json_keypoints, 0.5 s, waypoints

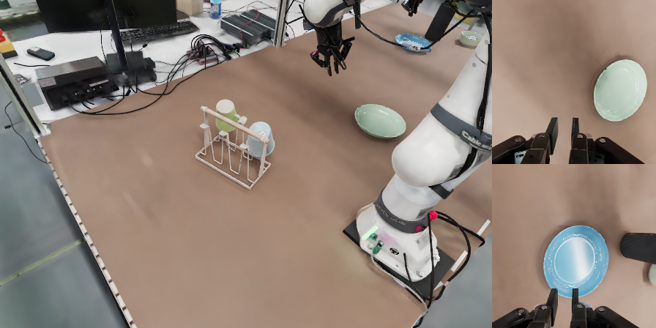R 610 -543 199, -11 -43 -89, -18 -88 45, 20. L 448 297 226, -25 -27 -93, -47 -81 36, 20. Camera -56 1150 762, 48 -47 -74, -63 -77 7
{"right": {"points": [623.7, -491.4, 306.8, 613.7, -525.8, 190.5, 606.6, -560.6, 208.2]}, "left": {"points": [478.2, 330.0, 337.8, 439.2, 281.0, 233.5, 457.7, 313.0, 219.1]}}

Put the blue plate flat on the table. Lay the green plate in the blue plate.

{"right": {"points": [625.7, -461.7, 167.3, 610.5, -517.4, 60.2, 602.4, -548.1, 84.9]}, "left": {"points": [429.5, 244.4, 183.3, 370.9, 185.9, 94.2, 394.1, 209.5, 72.3]}}
